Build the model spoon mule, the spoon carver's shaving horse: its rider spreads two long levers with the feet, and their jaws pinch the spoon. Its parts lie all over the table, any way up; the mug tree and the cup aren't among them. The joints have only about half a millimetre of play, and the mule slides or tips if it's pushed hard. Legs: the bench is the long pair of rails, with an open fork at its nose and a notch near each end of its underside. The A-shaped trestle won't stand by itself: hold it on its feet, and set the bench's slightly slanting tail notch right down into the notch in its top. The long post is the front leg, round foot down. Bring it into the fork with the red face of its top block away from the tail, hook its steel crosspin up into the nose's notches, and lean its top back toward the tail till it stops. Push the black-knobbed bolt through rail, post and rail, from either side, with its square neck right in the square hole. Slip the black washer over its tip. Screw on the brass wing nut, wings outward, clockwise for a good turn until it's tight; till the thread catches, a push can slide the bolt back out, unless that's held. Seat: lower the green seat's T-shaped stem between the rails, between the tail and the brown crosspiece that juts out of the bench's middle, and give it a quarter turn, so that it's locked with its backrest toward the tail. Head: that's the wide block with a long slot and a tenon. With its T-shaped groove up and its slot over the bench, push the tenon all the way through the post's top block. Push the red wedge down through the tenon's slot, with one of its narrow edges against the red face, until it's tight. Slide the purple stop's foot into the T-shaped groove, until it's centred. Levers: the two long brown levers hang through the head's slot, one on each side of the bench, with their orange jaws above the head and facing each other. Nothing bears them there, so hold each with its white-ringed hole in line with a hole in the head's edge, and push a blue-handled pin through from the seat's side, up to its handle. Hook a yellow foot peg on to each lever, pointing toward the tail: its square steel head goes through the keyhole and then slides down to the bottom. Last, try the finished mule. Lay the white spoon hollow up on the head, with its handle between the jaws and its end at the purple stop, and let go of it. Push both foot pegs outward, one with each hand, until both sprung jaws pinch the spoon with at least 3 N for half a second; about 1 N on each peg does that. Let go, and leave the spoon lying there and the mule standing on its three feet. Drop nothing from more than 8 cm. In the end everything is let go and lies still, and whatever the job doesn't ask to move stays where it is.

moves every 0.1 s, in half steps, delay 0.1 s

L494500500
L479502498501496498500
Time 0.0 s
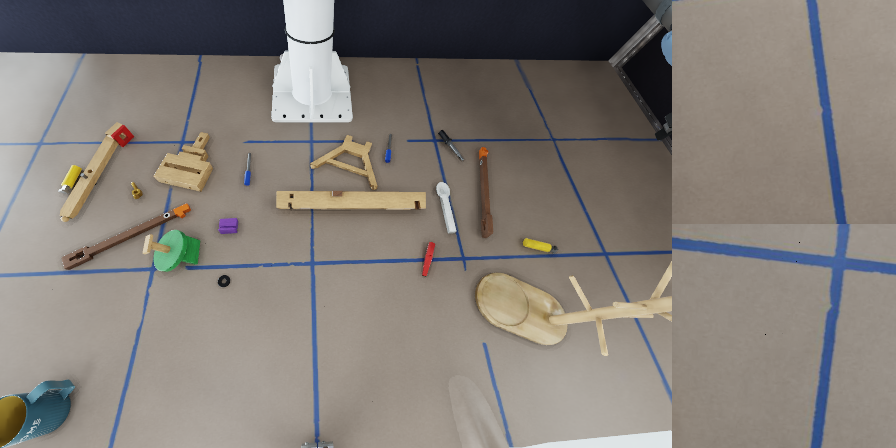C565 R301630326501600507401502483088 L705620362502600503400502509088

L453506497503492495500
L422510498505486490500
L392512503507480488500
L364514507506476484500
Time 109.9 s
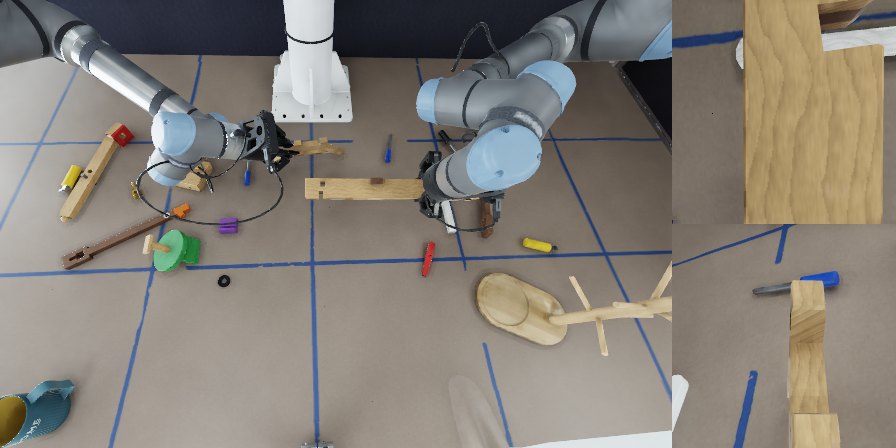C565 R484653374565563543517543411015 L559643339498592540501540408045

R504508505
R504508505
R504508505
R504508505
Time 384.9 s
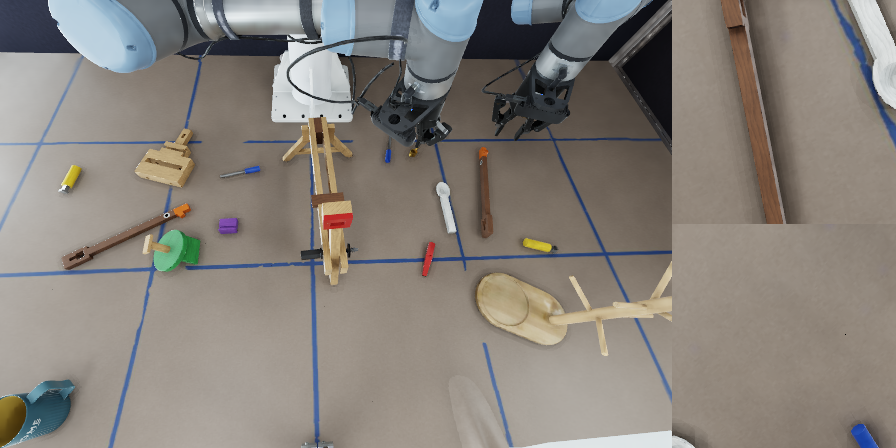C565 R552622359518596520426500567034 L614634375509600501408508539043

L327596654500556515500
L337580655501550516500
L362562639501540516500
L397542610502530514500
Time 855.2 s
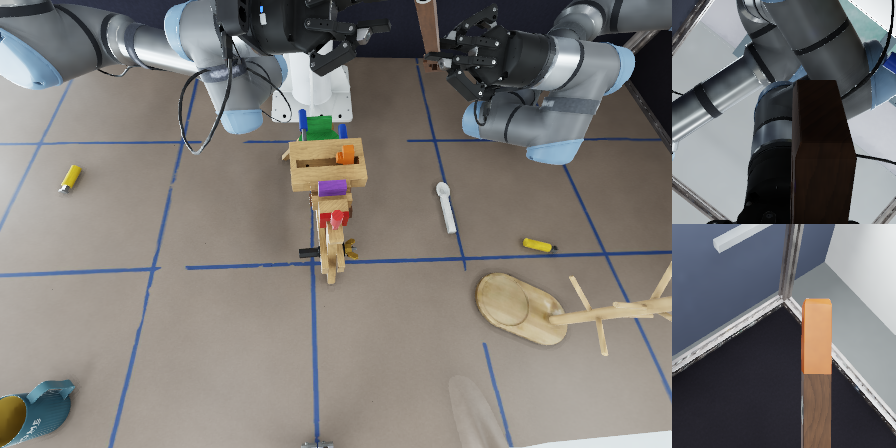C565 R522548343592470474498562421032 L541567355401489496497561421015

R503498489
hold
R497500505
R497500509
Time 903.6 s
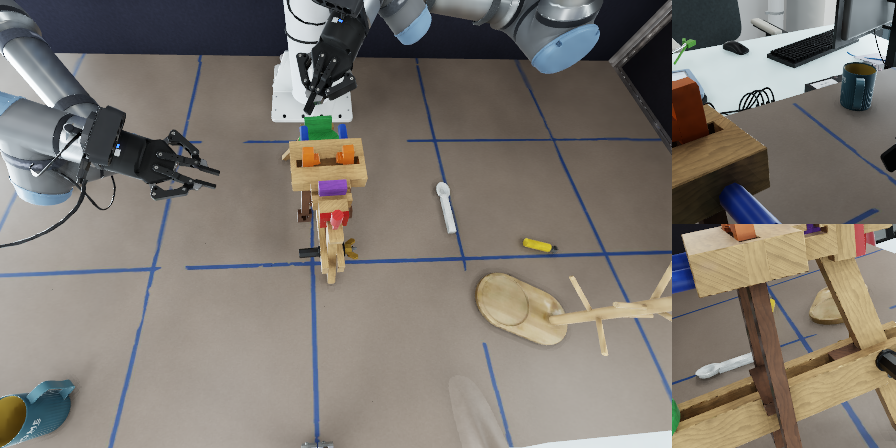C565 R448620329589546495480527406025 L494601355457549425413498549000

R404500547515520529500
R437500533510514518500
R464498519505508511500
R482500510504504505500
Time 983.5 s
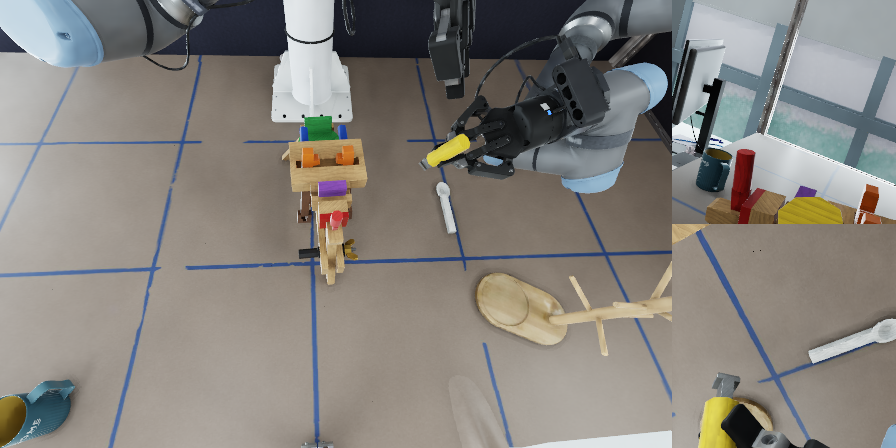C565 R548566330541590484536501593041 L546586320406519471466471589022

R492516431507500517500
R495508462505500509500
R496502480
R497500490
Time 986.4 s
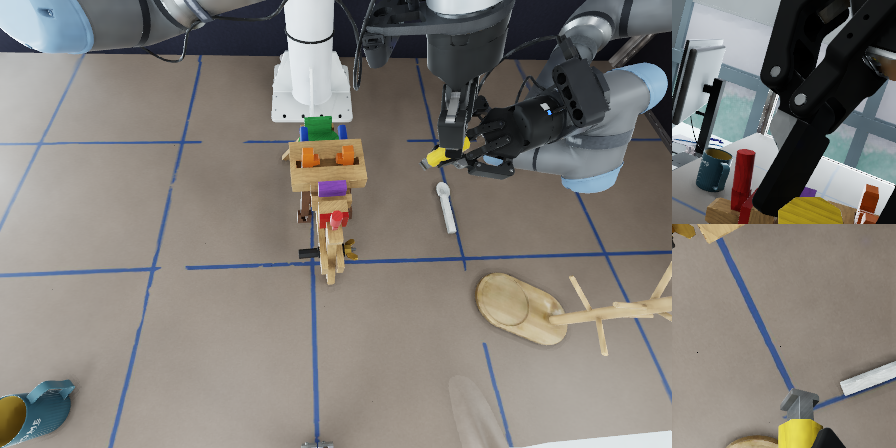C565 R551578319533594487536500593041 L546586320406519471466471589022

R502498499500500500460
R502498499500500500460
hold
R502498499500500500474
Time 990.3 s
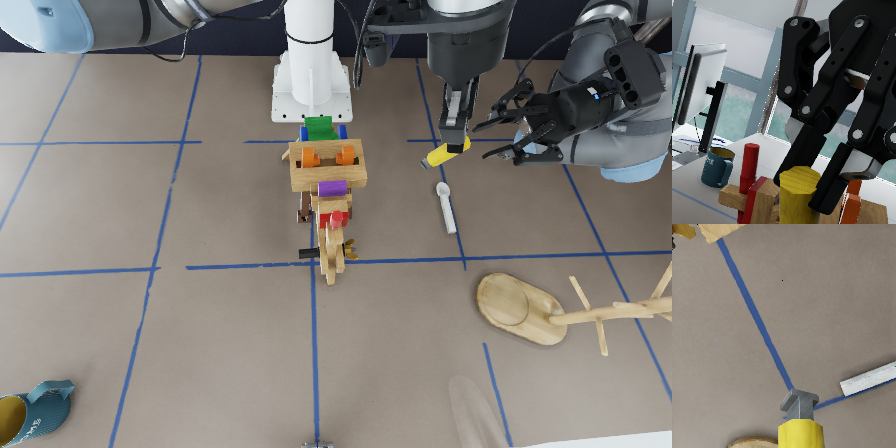C565 R551578319533594487536500593022 L564583325406519471466471590042

L514496506
L507498502
hold
hold
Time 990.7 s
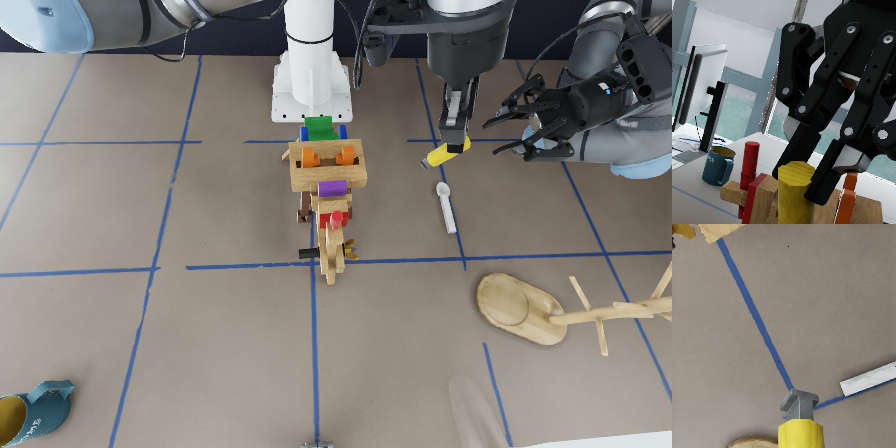C565 R551578319533594487536500593022 L567582326406519471466471590042

L495502497
L495502497
L495502497
L495502497
L496502499
hold
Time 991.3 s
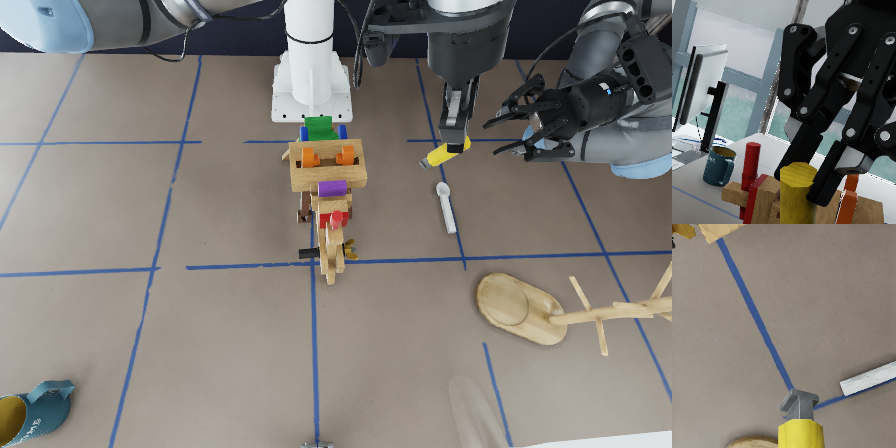C565 R551578319533594487536500593022 L567582326406519471466471590042

hold
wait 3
L491514505504500501500
L467552516513496502500
L432608537528492504500
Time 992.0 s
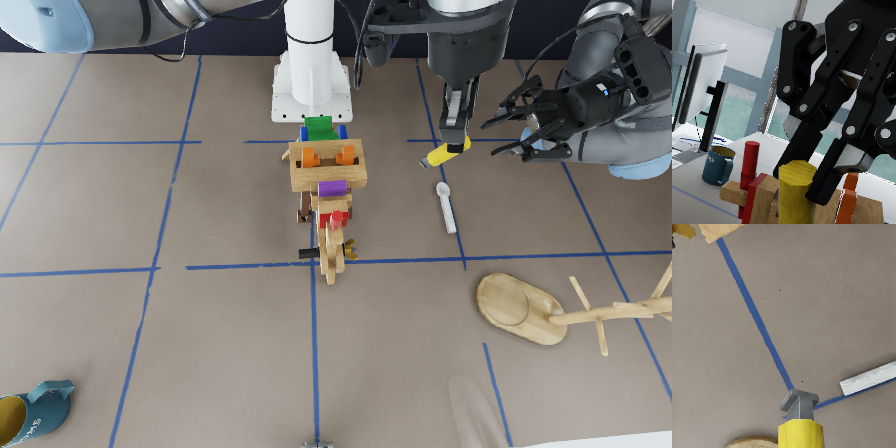C565 R551578319533594487536500593022 L566583326406519471466470589042

L399674566543488506500
L371734601556484504500
L393698590547486503500
L390724620549484498500
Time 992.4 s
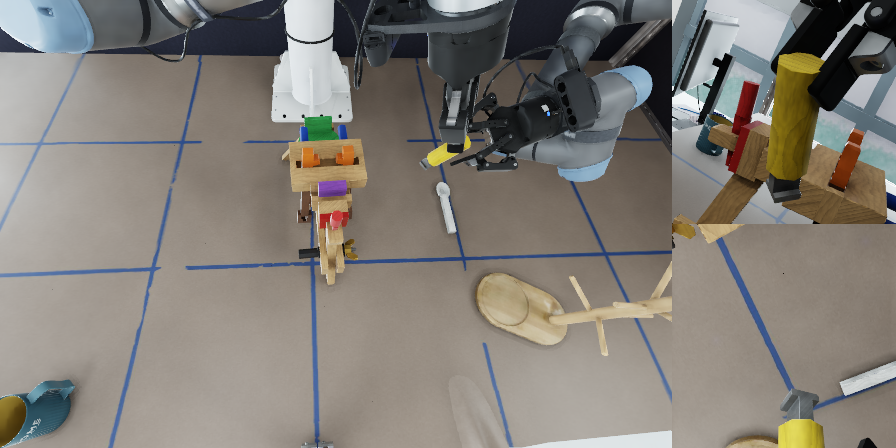C565 R551578319533594487536500593022 L555600332407521470464456582042

L422666596537488497500
L419690626539488492500
L423700648541488490500
L441662624533490490500
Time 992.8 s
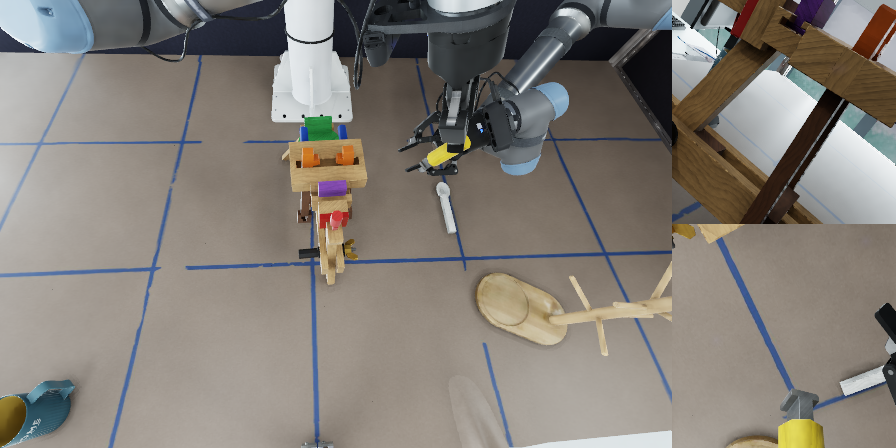C565 R551578319533594487536500593022 L543624346409527469459443571042

L448654628530490489500
L462620605524492491500
L477584576517496493500
L487554548511498495500
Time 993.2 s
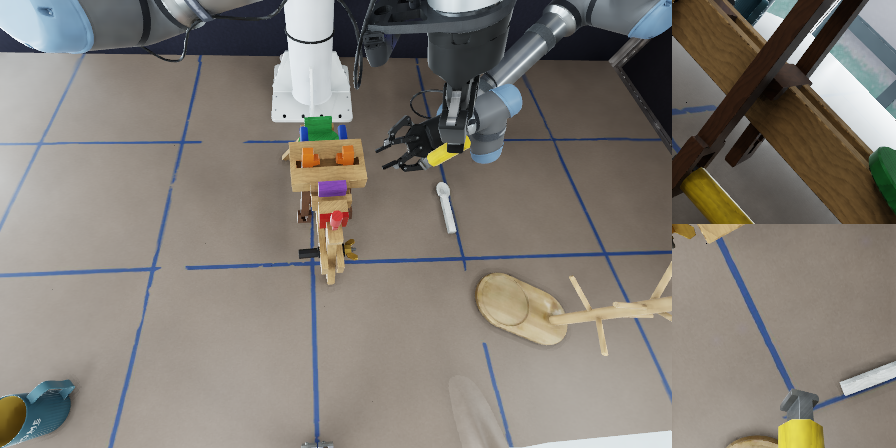C565 R551578319533594487536500593022 L536642361411535470454436561042

L495530526506498498500
L500516513
L502508506
L502504501
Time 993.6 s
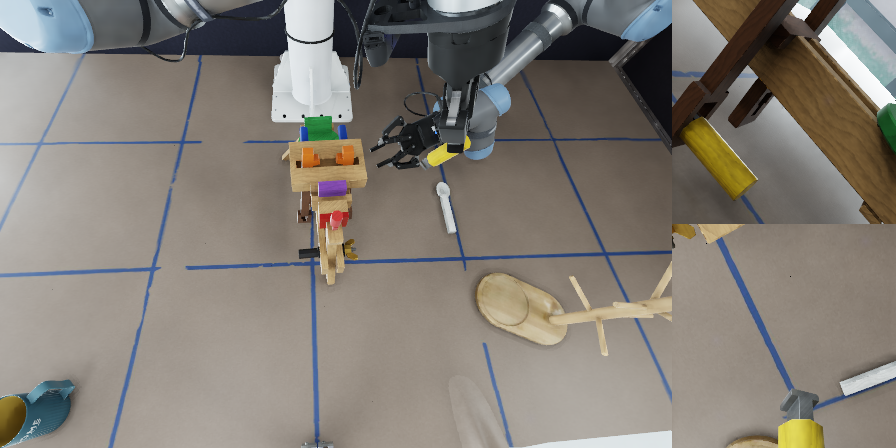C565 R551578319533594487536500593022 L534647365412537470453434559042

hold
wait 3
R494500495498502501490
R478500483494510508490
R450498467488520516490
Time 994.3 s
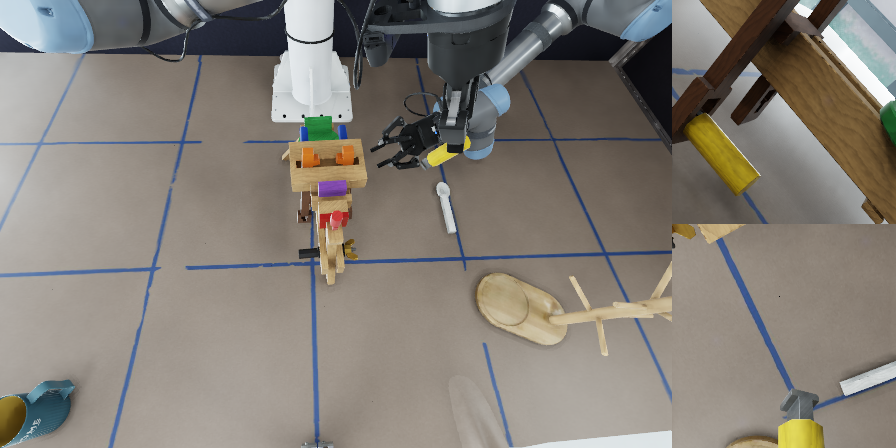C565 R551578318532594487536500593022 L535648365412537470453434558042

R416492450481534529490
R376482435474544539490
R340468425468552547490
R308450424460558556490
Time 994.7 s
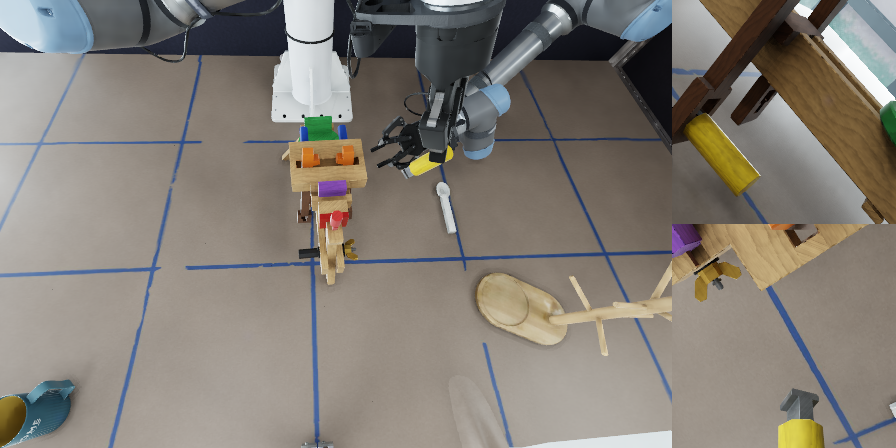C565 R541578313520595478547511588022 L535648365412537470453434558042

R282426425454560562490
R264404430449558565490
R316416450461544551490
R317402459459538552490
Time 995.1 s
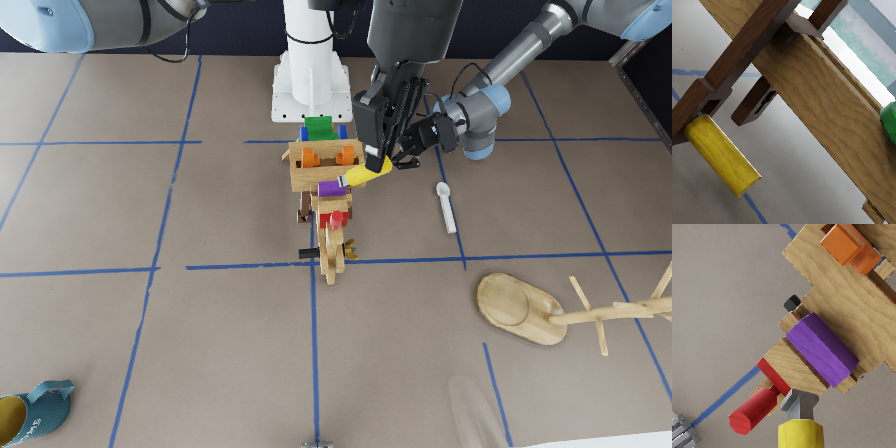C565 R517571303489591460561538570022 L535648365412537470453434558042

R321390468459534552490
R321378472457532552490
R331374479459528552490
R356382486463522544490
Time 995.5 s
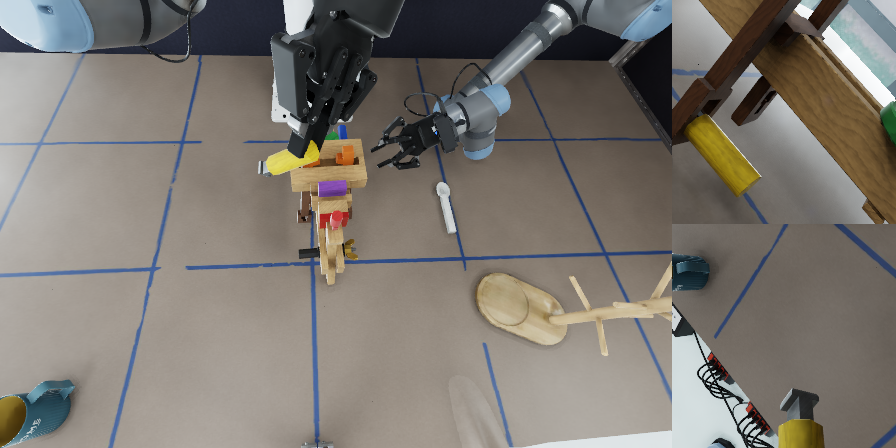C565 R495559299463578449559562552022 L535648365412537470452434559042

R393406492472516533490
R432434495482510522490
R462460497489506512490
R480476497493502506490
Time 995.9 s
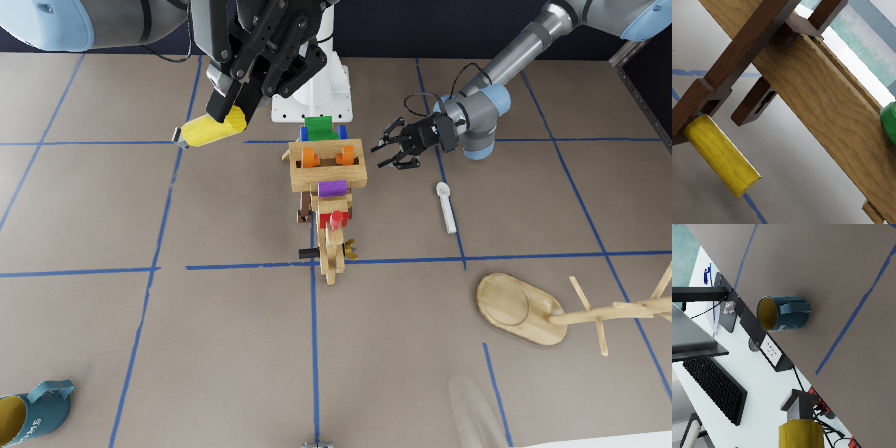C565 R480548298448564444552576539022 L535648365412537470453434559042

R491486498
R498490499
R500494500
hold
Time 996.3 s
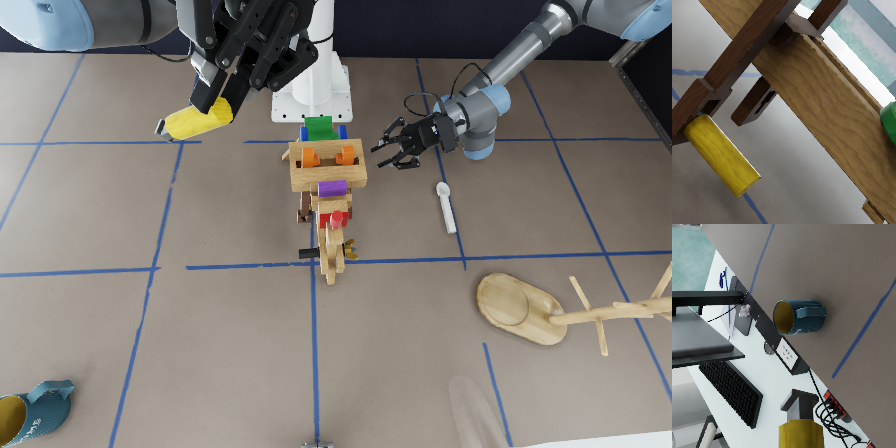C565 R478546297446562443550578537022 L535648365412537470453434559042

hold
hold
R493504498499500502490
R471518494491502511490
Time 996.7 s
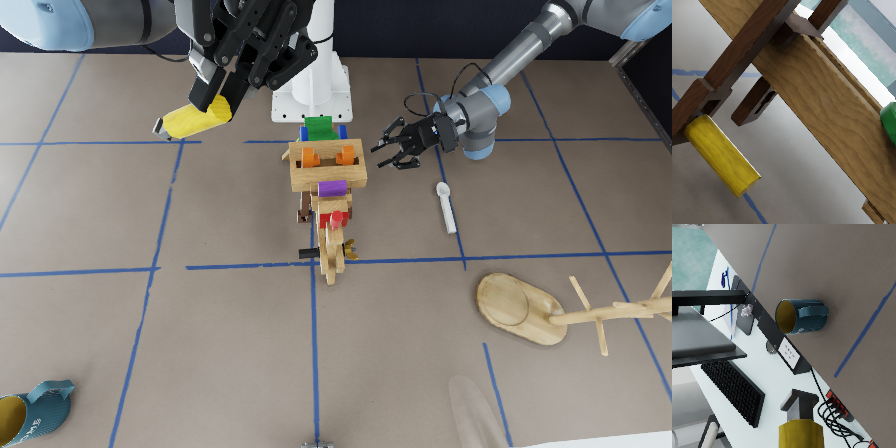C565 R478546297446562442550578537022 L535648365412537470453434559042

R442534488478502525490
R415554481466502539490
R400564480455496551490
R399564482446488558490
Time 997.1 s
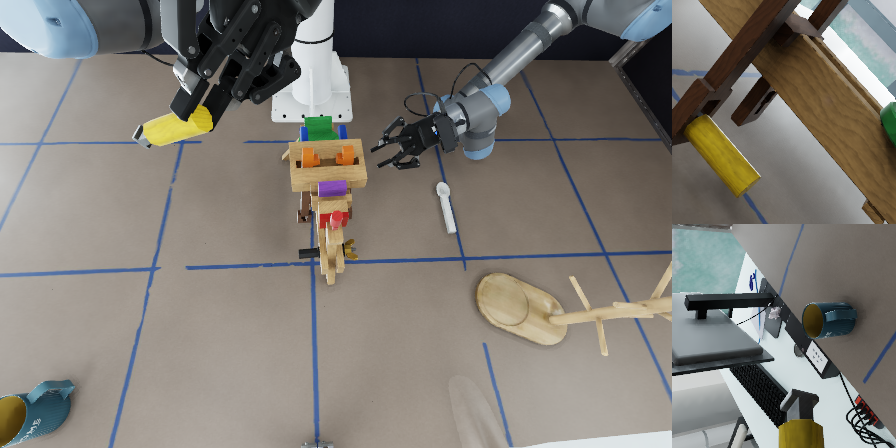C565 R472548296441552438543585530022 L535648365412537470453434559042

R412562486445480560490
R433554493446474556490
R456546500454470549490
R474536504465474537490
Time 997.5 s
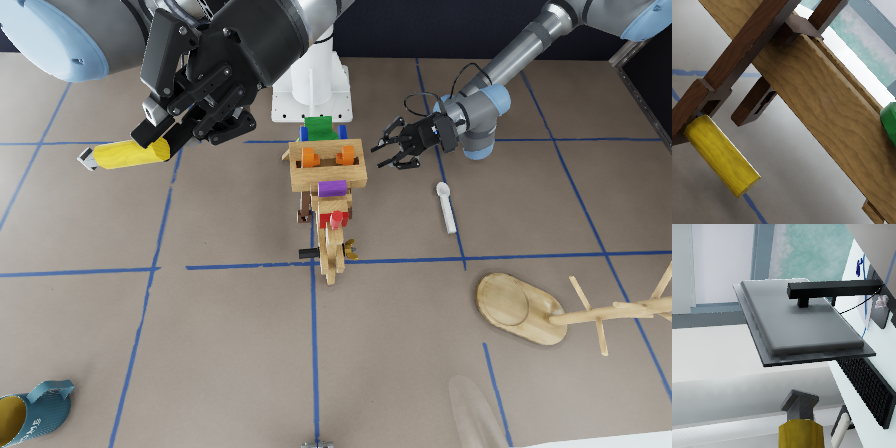C565 R461555294436521426520597511022 L535648365412537470453434559042

R487526504478480525490
R495518504488488514490
R497512503494494508490
R499508502
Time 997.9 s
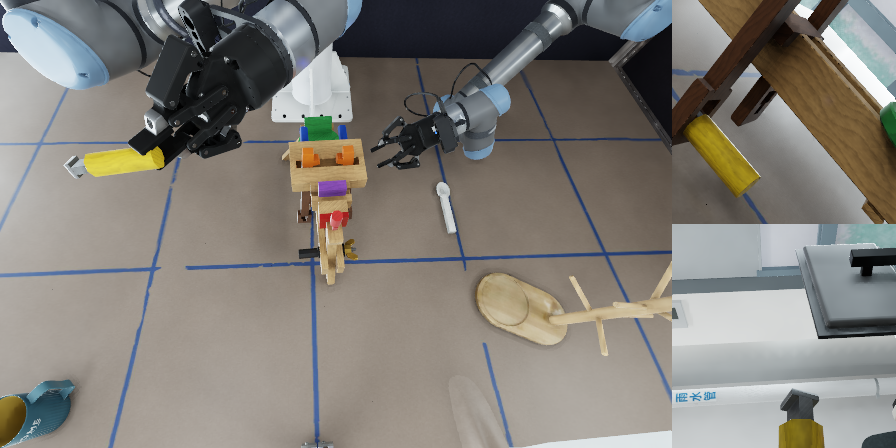C565 R459558294441505419507600500022 L535648365412537470453434559042

R499506502
R501506502
R501504502
hold
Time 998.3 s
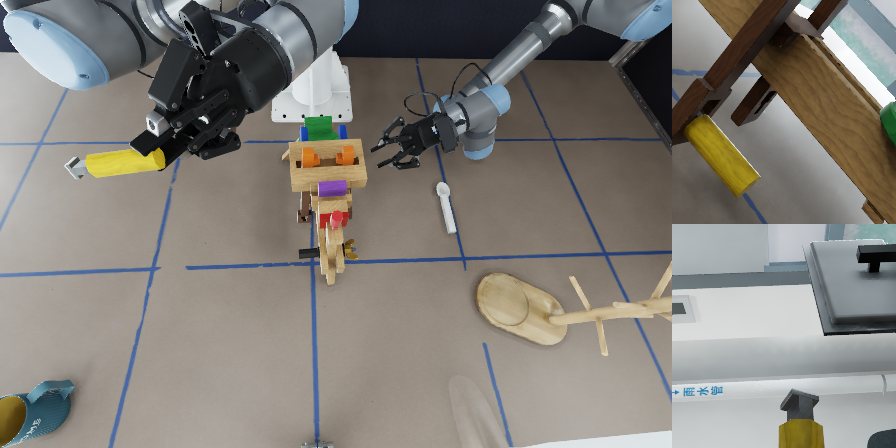C565 R459559294442503419506600499022 L535648365412537470453434559042

hold
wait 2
R499500498500498500490
R498500499495496504490
R495502497491492511490
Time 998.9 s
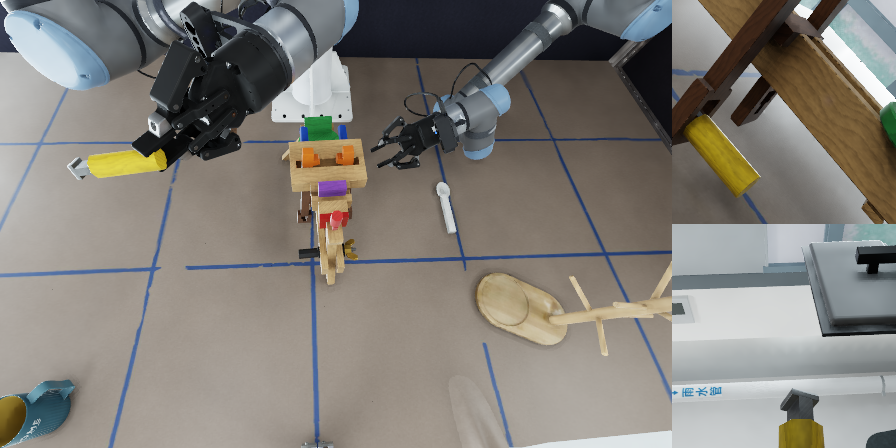C565 R459559294442503419506600500022 L535648365412537470453434559042

R493508498484486517490
R496514499480478525490
R501522502476470532490
R510532505473460537490
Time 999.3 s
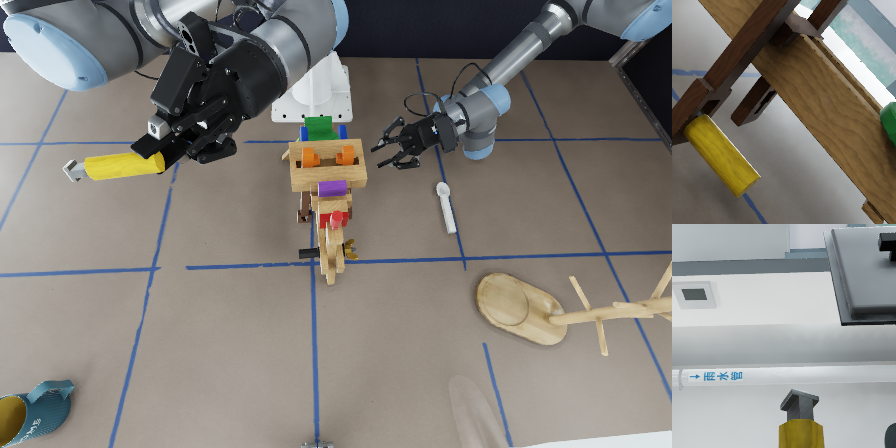C565 R458560294446495416500600494022 L535648365412537470453434559042

R522546510473450542490
R537564518476440545490
R550588529482430545490
R565614543488420545490
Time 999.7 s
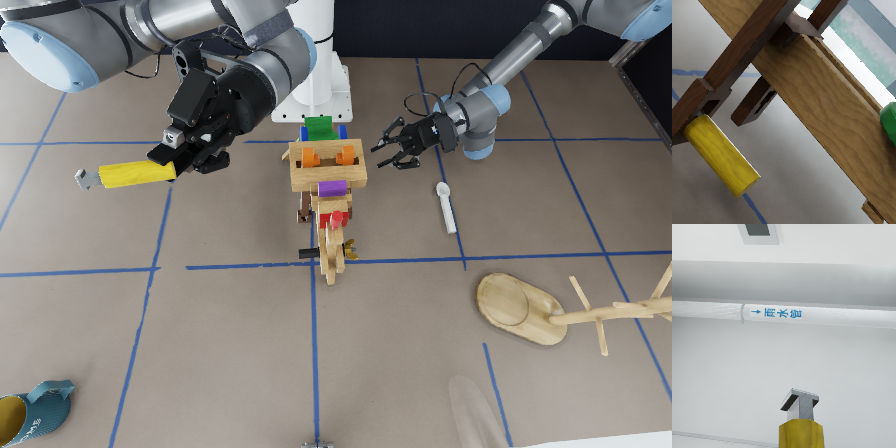C565 R460565295465478409485597482022 L535648365412537470453434559042

R572644560499414546490
R576672580511408545490
R571700600521406544490
R561722620533406542490
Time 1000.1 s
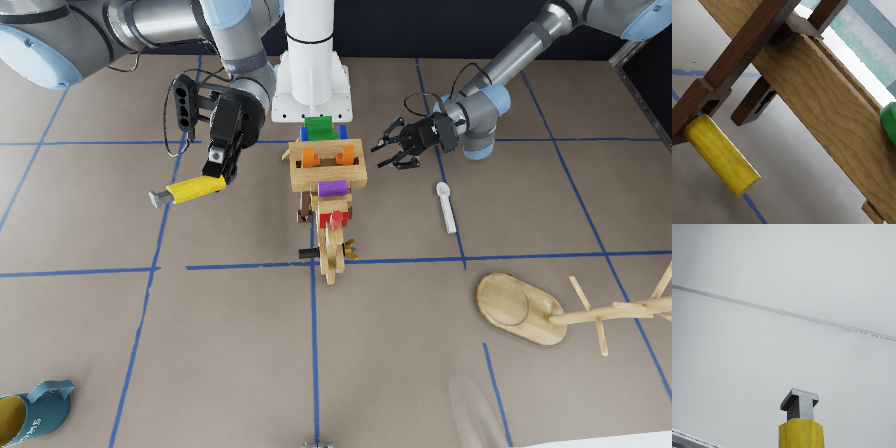C565 R468580301503472404475593472022 L535648365412537470453434559042

R542678598530428531490
R527688611538432530490
R510696624546436528490
R495712643553436530490
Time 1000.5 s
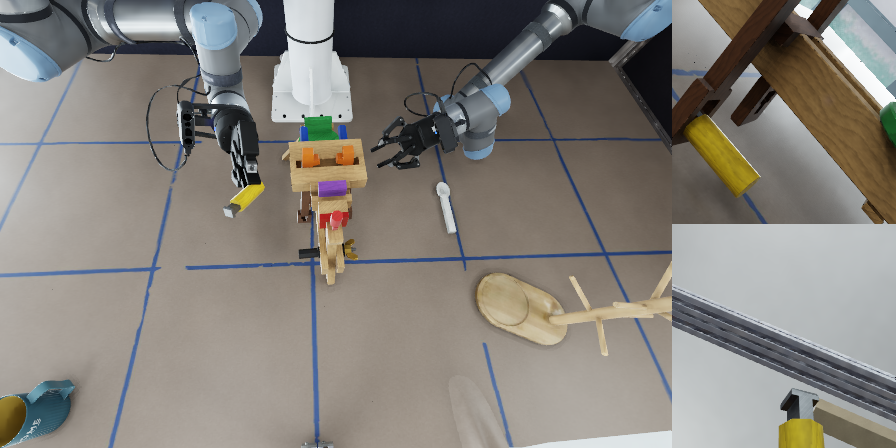C565 R474604313539487409470592474022 L535648365412537470453434559042

R491668617545450524490
R477668626547452526490
R465660627549458525490
R454658633549460525490
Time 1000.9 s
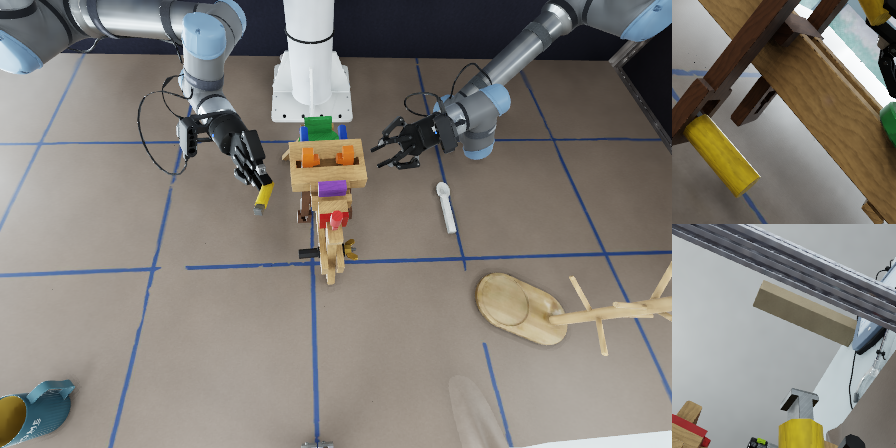C565 R474626328559510420464592485022 L535648365412537470453434559042

R448646628549466523490
R450622611544472520490
R459590585534480515490
R471556557522488510490
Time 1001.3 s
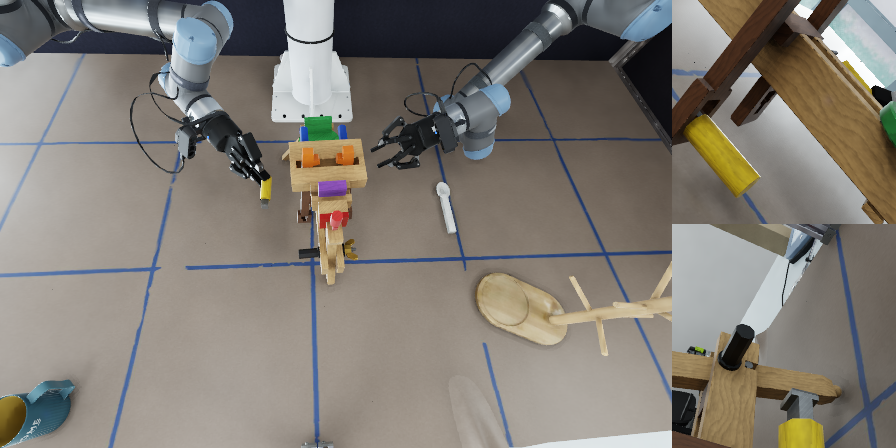C565 R468644343568530433456590497022 L535648365412537470453434559042

R483532534512492507490
R491516517507496502490
R495508510
R497504505
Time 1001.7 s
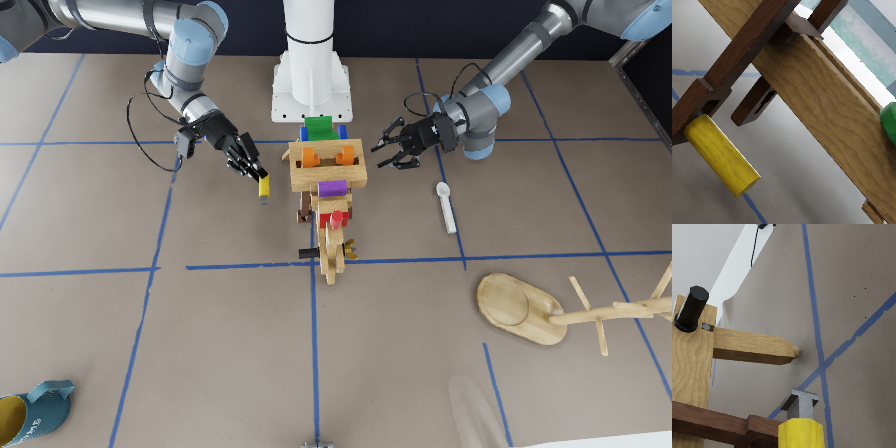C565 R466649348570537439453588501022 L535648365412537470453434559042

hold
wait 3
R527508500
R588522503
R650534505
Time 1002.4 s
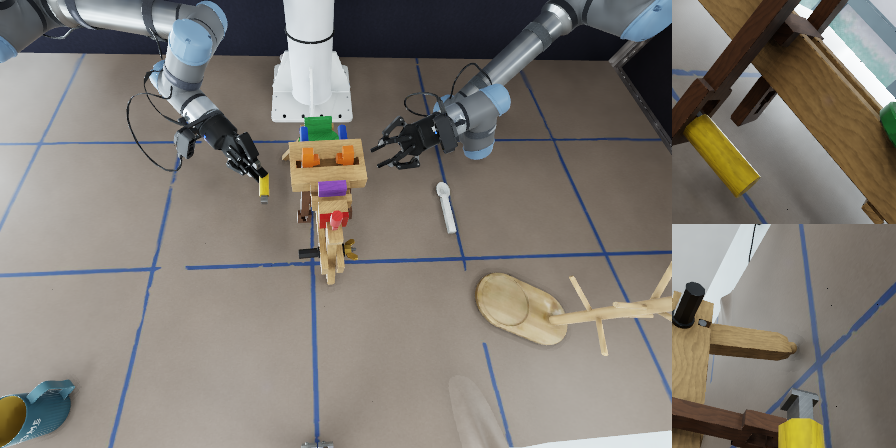C565 R466650349570538439454589501022 L535648365412537470453434559042

R665536507
R635526506
R591516504
R551508502
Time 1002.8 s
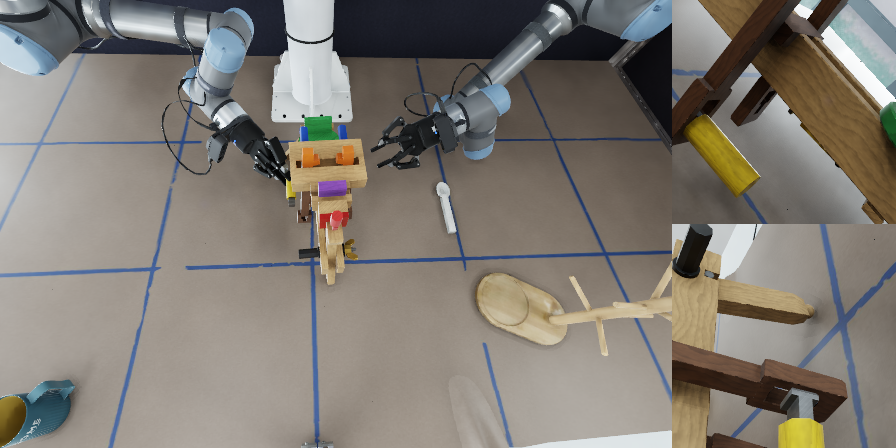C565 R483653350570537439454589502022 L535648365412537470453434559042

R523504501
R510502499
R504502499
hold
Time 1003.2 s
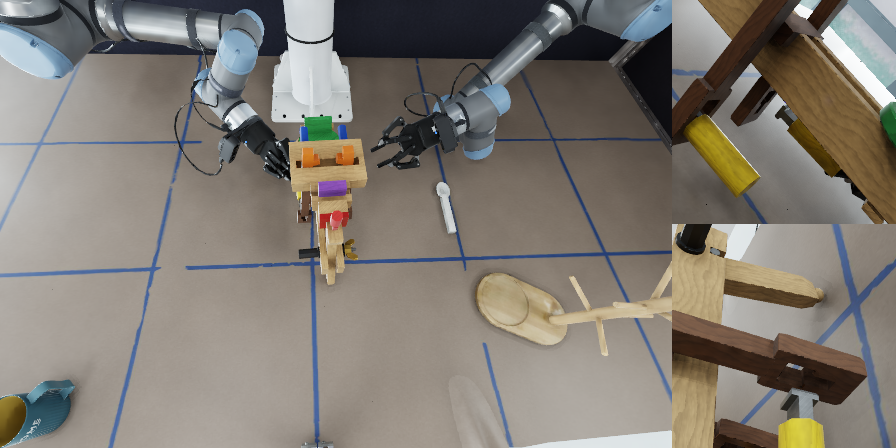C565 R488654350570537439454589502022 L535648365412537470453434559042

hold
R496500499
R496500499
R496500501
hold
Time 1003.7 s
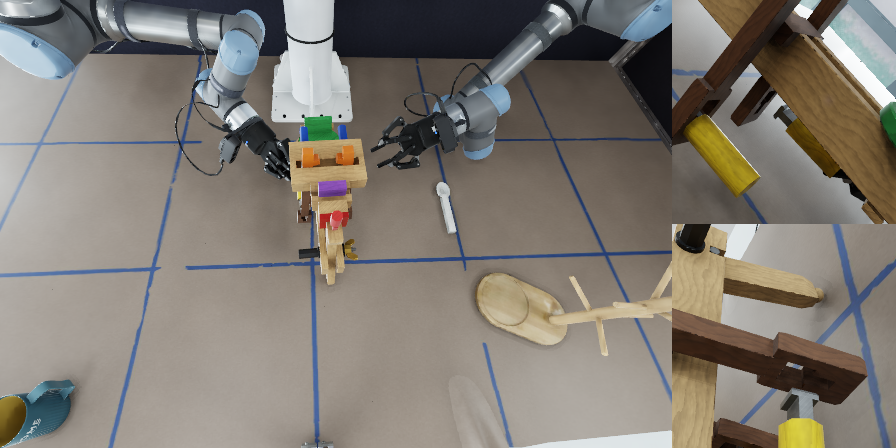C565 R488654350570538439454589501022 L535648365412537470453434559042

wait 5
R503500495
R505500490
R507500488501500498490
R506500484
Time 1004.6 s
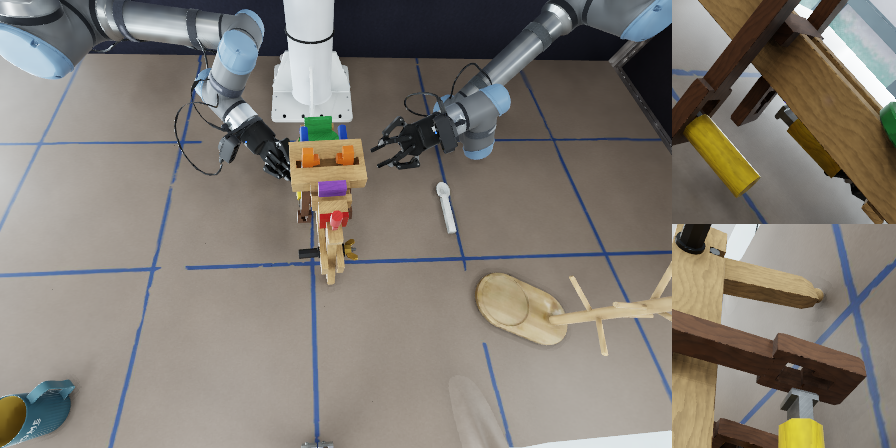C565 R488654350570538439454589501022 L535648365412537470453434559042

R505500482
R505500482
R504500484502500499490
R504500484
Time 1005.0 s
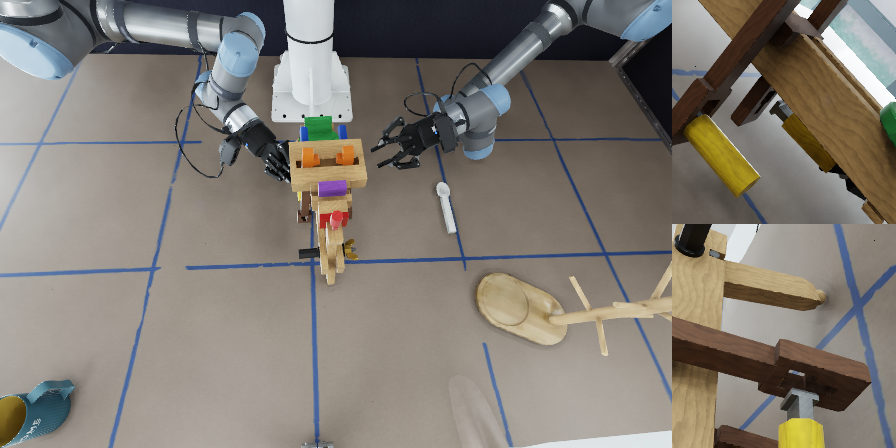C565 R489654348570537439455589502022 L535648365412537470453434559042

R502500487
R502500487
R500500487
R500500487
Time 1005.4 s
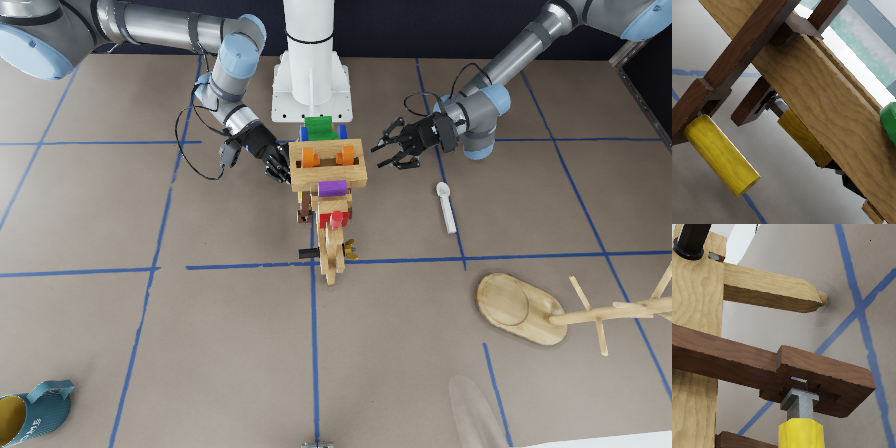C565 R489654347571537440455589502022 L535648365412537470453434559042

R500502487
R501502489
R501502489
R501502489
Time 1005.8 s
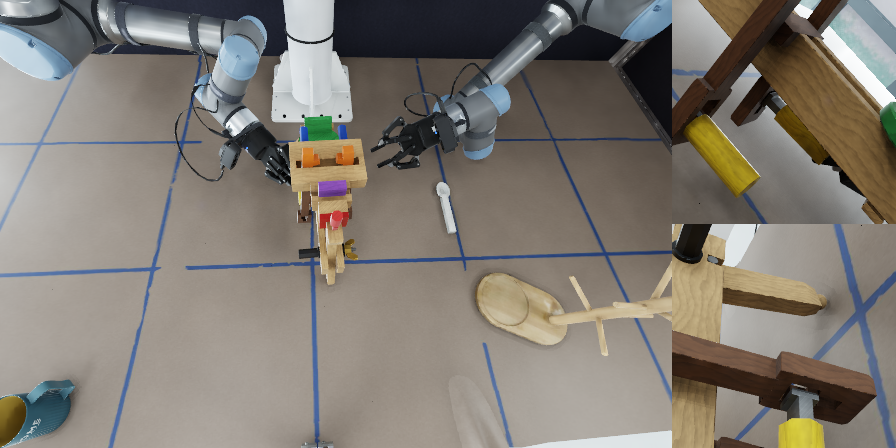C565 R489654346570538440455589502022 L535648365412537470453434559042

R501500489
R499500490
R499500490
R501500489
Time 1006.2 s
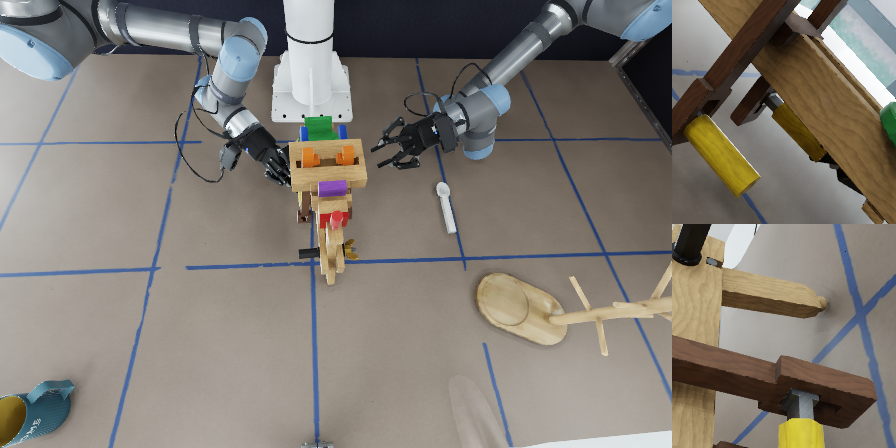C565 R489654345570538440455589502022 L535648365412537470453434559042

R501500489
R500500492
R500500494
R499500496
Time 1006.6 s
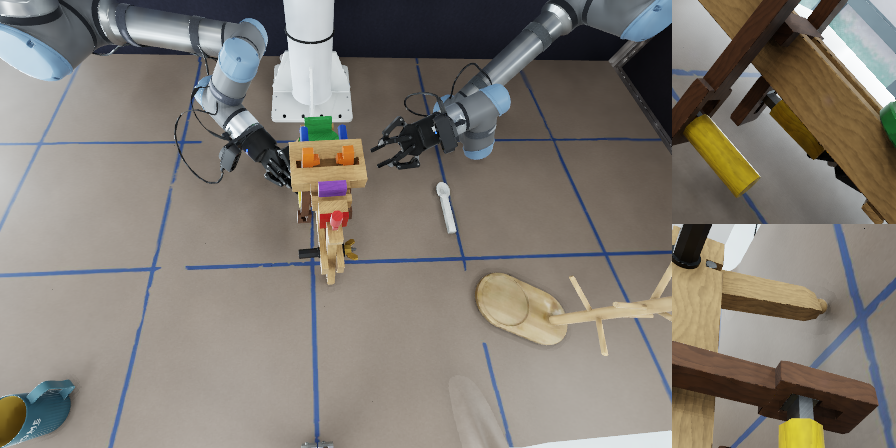C565 R490654344570538440455589502022 L535648365412537470453434559042

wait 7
R501500498
R502500493501498498490
R502502491
R501502489
R501502489
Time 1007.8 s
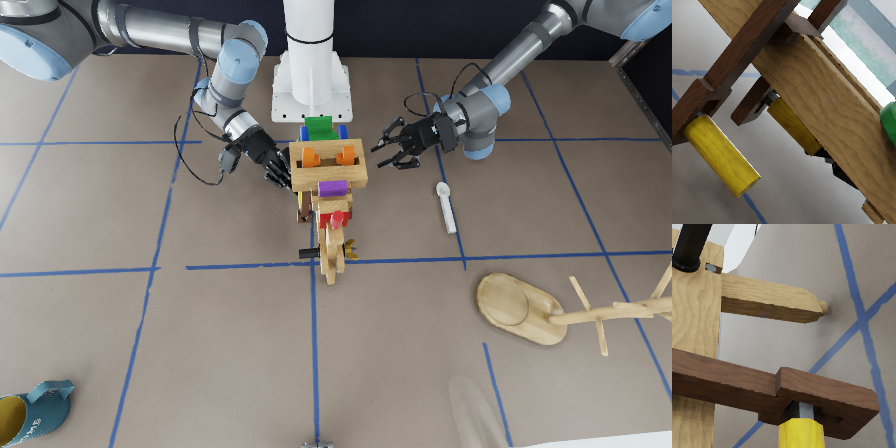C565 R490654343571537440455589502022 L535648365412537470453434559042

R499502490
R500502492501498502490
R500502492
R502502491
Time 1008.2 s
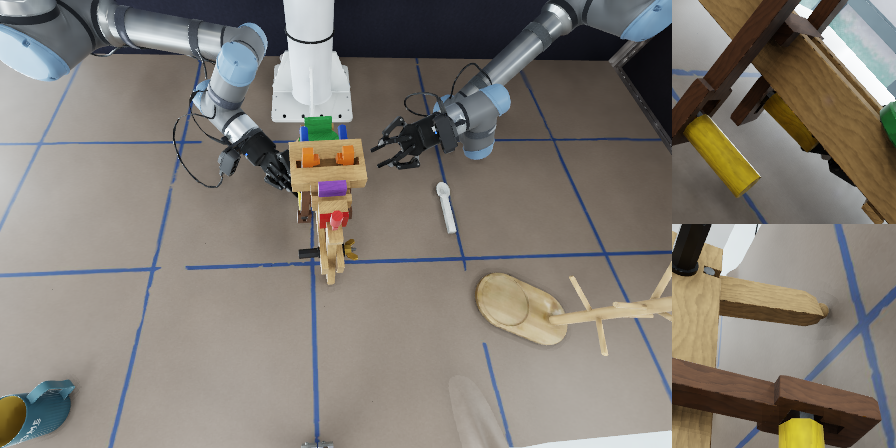C565 R490655342571537441455589503022 L535648365412537470453434559042

R500502492
R500502492
R500502494500498500490
R501504496
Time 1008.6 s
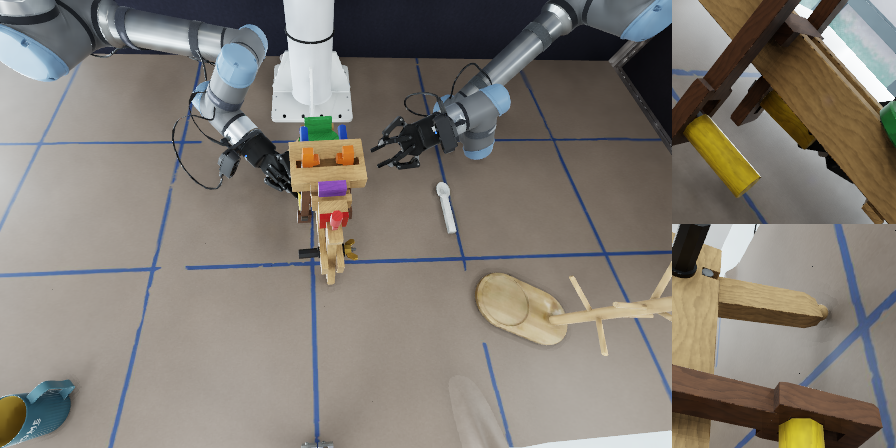C565 R490655341571538441455589502022 L535648365412537470453434559042

R499504496
R499506498
R498508501
R498508501
